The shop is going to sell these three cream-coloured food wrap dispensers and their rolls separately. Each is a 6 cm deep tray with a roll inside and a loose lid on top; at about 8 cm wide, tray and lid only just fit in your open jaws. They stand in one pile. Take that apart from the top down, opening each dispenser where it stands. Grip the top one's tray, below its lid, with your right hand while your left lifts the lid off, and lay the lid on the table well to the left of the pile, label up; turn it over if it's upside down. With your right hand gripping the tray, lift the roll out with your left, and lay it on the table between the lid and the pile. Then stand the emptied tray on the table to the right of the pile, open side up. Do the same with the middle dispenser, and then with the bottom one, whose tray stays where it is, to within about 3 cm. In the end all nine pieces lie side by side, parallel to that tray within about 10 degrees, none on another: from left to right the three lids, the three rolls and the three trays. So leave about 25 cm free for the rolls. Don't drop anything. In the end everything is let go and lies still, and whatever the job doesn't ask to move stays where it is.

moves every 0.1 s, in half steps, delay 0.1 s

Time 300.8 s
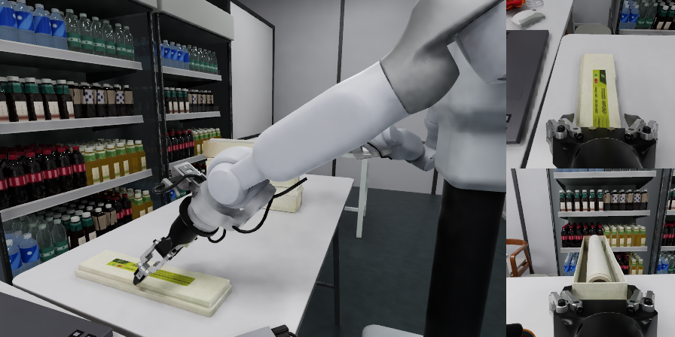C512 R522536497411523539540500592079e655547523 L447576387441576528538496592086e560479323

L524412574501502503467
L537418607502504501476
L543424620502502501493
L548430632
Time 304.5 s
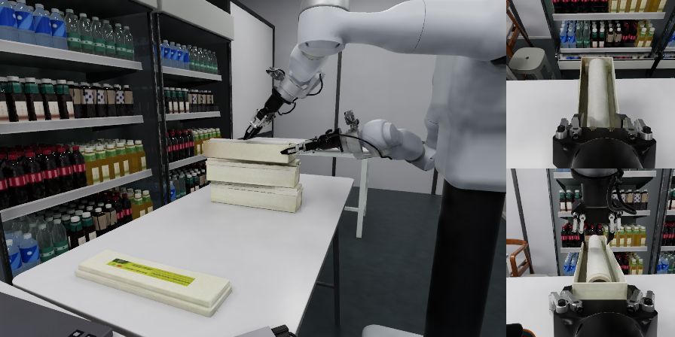C512 R522536497411523539540500592079e655547523 L493528511442577526540499592054e532463400

L500534500
L500530500
L502520501e501494505
L502514501e501490505
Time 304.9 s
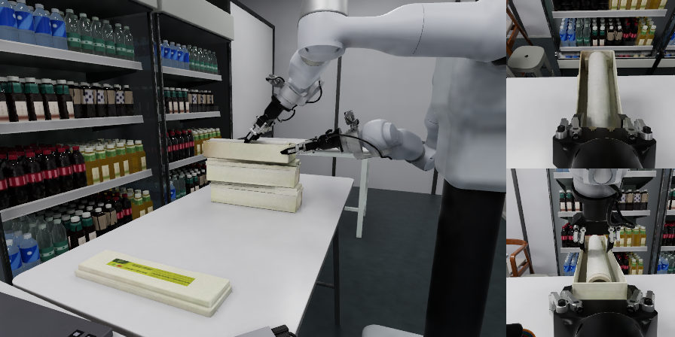C512 R522536497411523539540500592079e655547523 L493535511442577526540499592054e532464401

L500506500497502501460
L500506500498500499460
L500502500500500500460
L500502500500500500460
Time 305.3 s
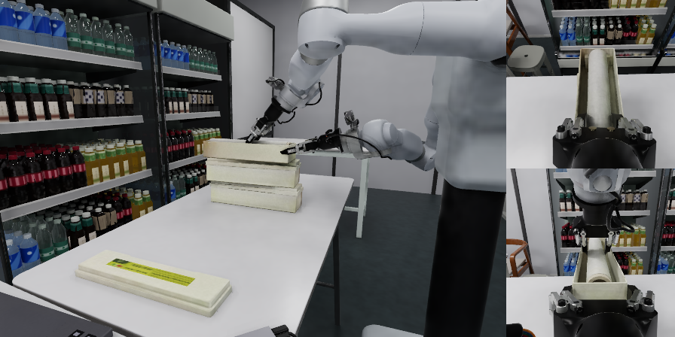C512 R522536497411523539540500592079e655547523 L492535511442577526540500592042e532463402

L500502500500500500460
hold
L500492500
L500482500
L501458498
L499436497
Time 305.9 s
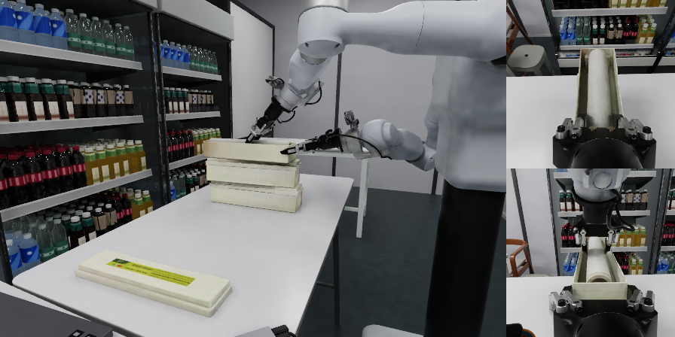C512 R522536497411523539540500592079e655547523 L493533511442578525540500592042e532462400

L490430478
L485438459
L474458425e499466426
L472474405e503474404
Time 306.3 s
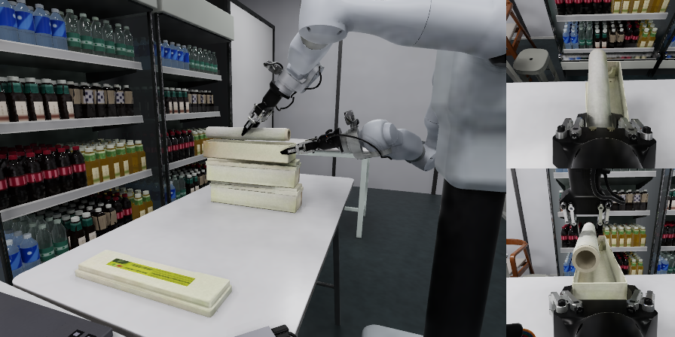C512 R522536497411523539540500592079e655547523 L490522503442577526540499592042e532457391

L467504390
L470524392
L476560403
L478584411500498500490
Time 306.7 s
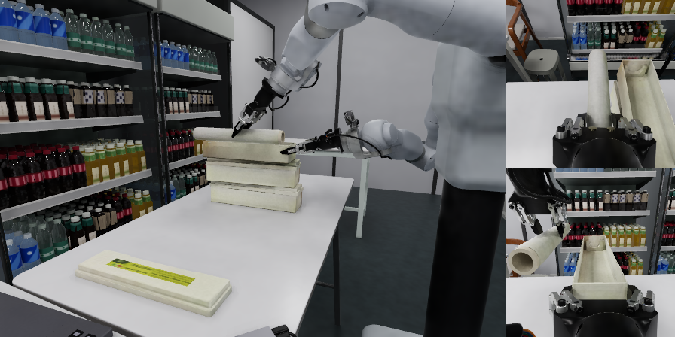C512 R522536497411523539540500592079e655547523 L482526482441576526540499592042e533458372

L486608418
L484616421
L484620424e516568445
L484620421e520570447
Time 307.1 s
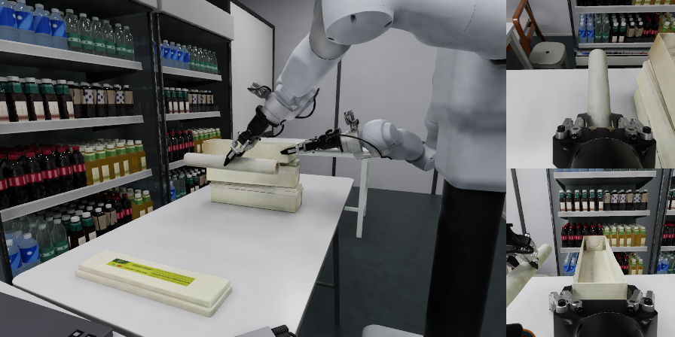C512 R522536497411523539540500592079e655547523 L479545468441576526539499592042e535465361

L486618432
L482612439
L488600456
L491590467
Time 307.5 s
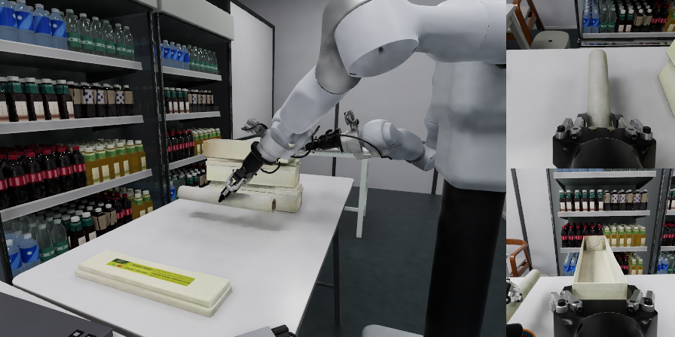C512 R522536497411523539540500592079e655547523 L476568456441577526540499592042e538477354

L495566488e505544503
L498550496e503540506
L499524502
L496508502
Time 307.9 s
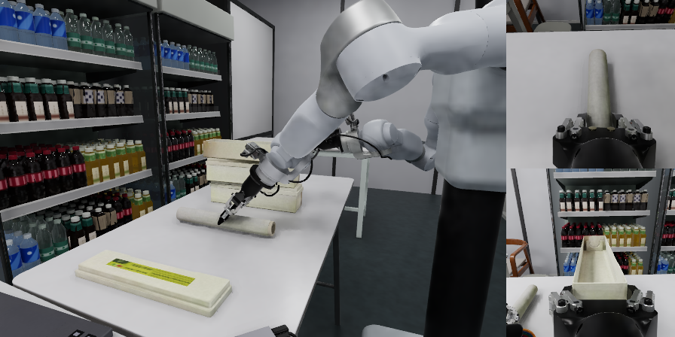C512 R522536497411523539540500592079e655547523 L476581453442577525539500592042e539484354

L496500502500500500516
L496500502500500500516
L499500502500500500514
hold
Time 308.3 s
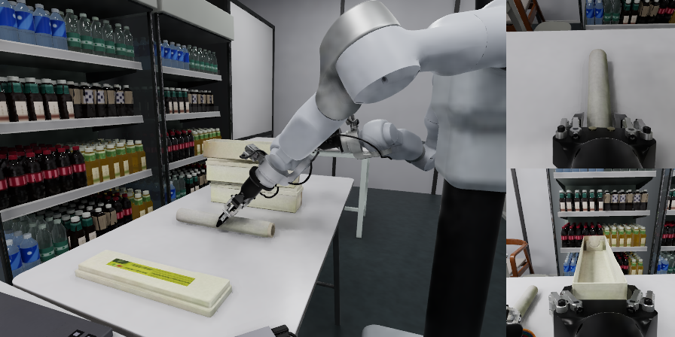C512 R522536497411523539540500592079e655547523 L475582453442577525539500592054e539484354

hold
hold
R500492500 L499488502
R500484500 L500476500
R506474513 L499444502
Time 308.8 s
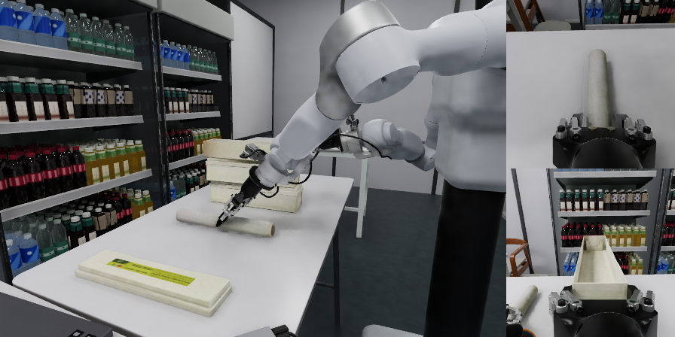C512 R522536497411524539539499592079e656546525 L475581453442577525539500592056e539483354

R513466526 L500420504
R528466556 L502404520502498501531
R540474574 L508402530502498501531
R549484595 L517408550503500502521e493490512
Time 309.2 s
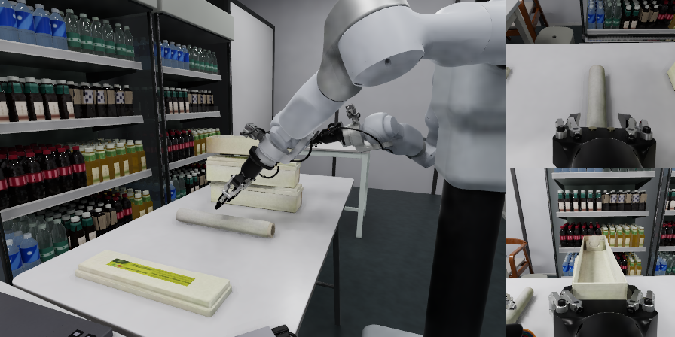C512 R527532506411524538539500592079e663540531 L476564455442578524537500593081e539478354

R553490600 L521414563502500504506e489498526
R553512603e605416559 L529426570503500502500
R551528599e601410550 L527426569503500502500
R549556595 L523424567503498502500
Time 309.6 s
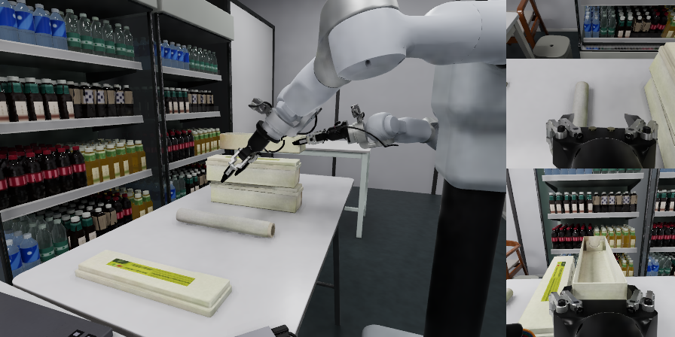C512 R537534525410523537539501592079e680525544 L481549467440577524536499593086e536476360

R547574594 L523424567
R548590593 L524436570503498502500
R547594594 L523446571
R540598581 L526470571
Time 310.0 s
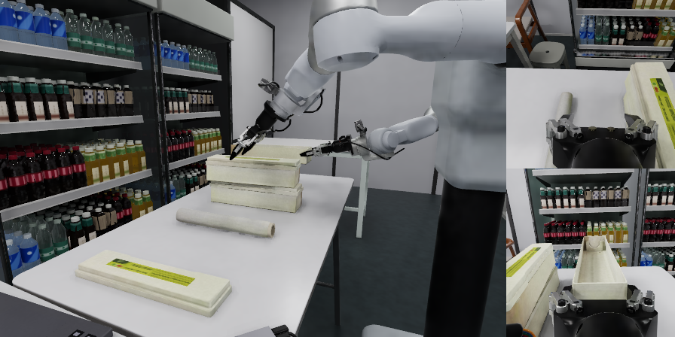C512 R546550543410523538539501592079e691512549 L486537481440576524535498594086e533473371

R534600569 L522484569502498501500
R523598544e515530474 L524500570
R513594526e508548463 L527506573502498501500
R506572513 L526512571
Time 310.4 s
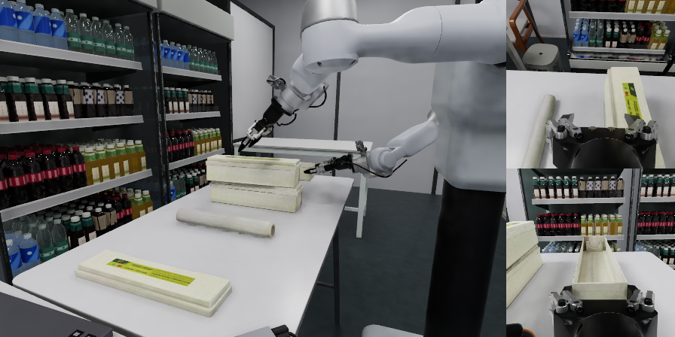C512 R551568551410523538539500592079e694512547 L491535494439575525534497594086e531472384

R502552508 L523514564502498501500e502486573
R496524502 L516516551e503482562
R497512501 L513514542
R499504502502498501514 L506514525
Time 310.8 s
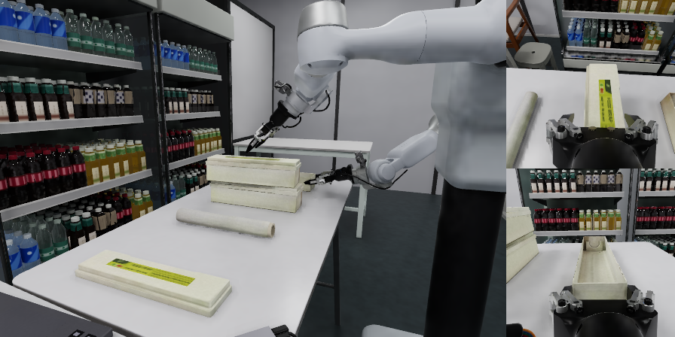C512 R551577553411523539540500592079e694517543 L496538506438575525534496594086e532472397

R500502500500498500508 L505514512
R500500500500500500506 L497508501e501486510
Le500484507
L496496500
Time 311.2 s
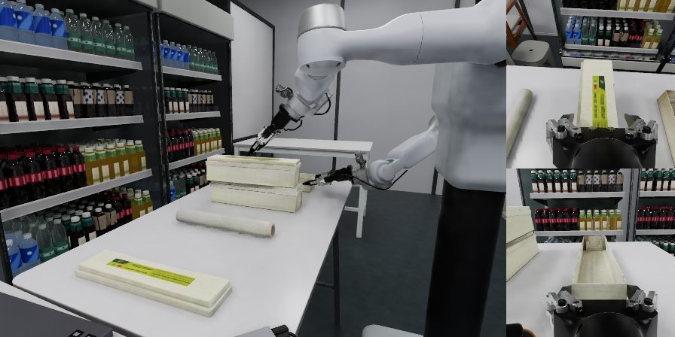C512 R551577553411523538539500592085e694518543 L497540509439575525533496594086e532471400

hold
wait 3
R507500495
R516498493
R541500482
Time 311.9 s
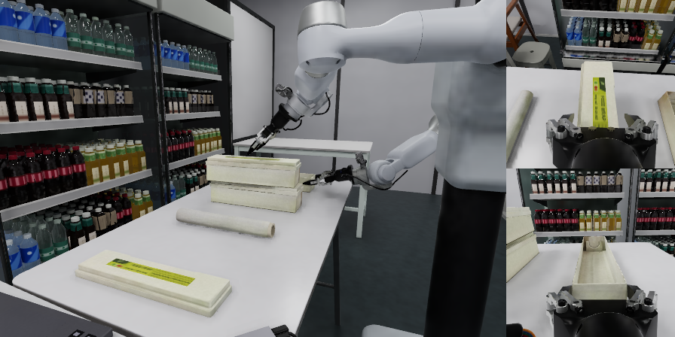C512 R553577552411523538539500592085e695516543 L496540509438575525533496594086e532470401

R558498476
R560496461
R553490452
R523480432498496496500
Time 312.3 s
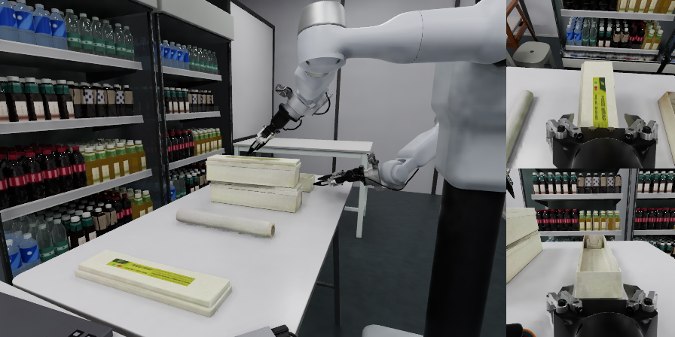C512 R562576547411523539540499592085e699513543 L496540509438575525533496594086e532470401

R497476417497496494500
R467460406498496496500e499540469
R451460402495496497500
R443454404495496497500
